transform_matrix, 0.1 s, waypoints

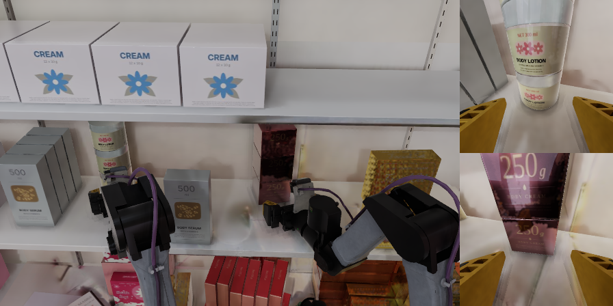R 457 5 37, 93 37 -8, 37 -93 -1, 92. L 479 463 46, 93 36 -7, 36 -93 -1, 92. Camera -348 123 662, 86 3 -51, 4 -100 0
right matrix: 0.076 0.368 0.927 0.457 0.019 -0.930 0.368 0.005 0.997 -0.011 -0.078 0.037; gripper: 0.092
left matrix: 0.064 0.363 0.930 0.479 0.020 -0.932 0.363 0.463 0.998 -0.005 -0.067 0.046; gripper: 0.092

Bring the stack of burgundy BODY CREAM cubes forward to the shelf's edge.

right matrix: 0.083 0.343 0.935 0.478 0.024 -0.939 0.343 0.013 0.996 -0.006 -0.086 0.034; gripper: 0.093
left matrix: 0.070 0.397 0.915 0.496 0.029 -0.918 0.396 0.467 0.997 -0.001 -0.076 0.041; gripper: 0.093
